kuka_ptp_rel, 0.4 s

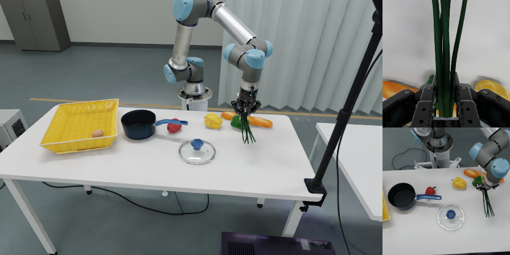R joints 158 -113 -90 -75 94 32, 326 508 129, -12 -9 -99, 60 -80 0, 20. Camera 1254 875 720, -67 -48 -56, -58 81 0

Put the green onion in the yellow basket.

PTP_REL {A1 -9.22, A2 5.42, A3 -7.46, A4 3.58, A5 -1.86, A6 -10.68}
GRIP(0.3)
